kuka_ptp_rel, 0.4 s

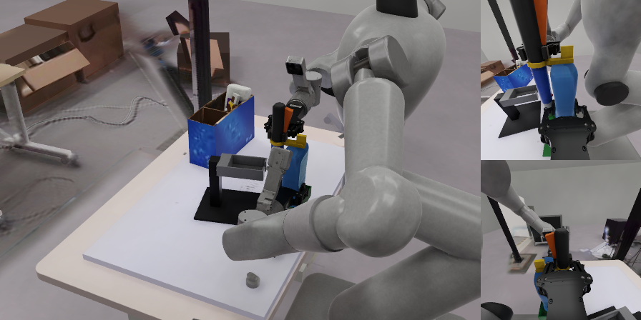R joints 36 49 -82 -119 43 -12 19, 208 115 316, -4 100 0, 100 4 0, 29. L joints 34 65 16 -104 -37 -35 -57, 161 139 196, 3 -98 -17, -100 -3 0, 47. Camera -165 1132 935, 35 -76 -54, -91 -42 0

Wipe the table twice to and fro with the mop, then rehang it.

R: PTP_REL {A1 0.07, A2 6.05, A3 0.81, A4 -0.05, A5 2.35, A6 -4.02, A7 4.55}
R: GRIP(0.0)
L: PTP_REL {A1 -4.69, A2 -4.86, A3 3.16, A4 -2.40, A5 4.47, A6 5.95, A7 1.88}
L: GRIP(2.4)
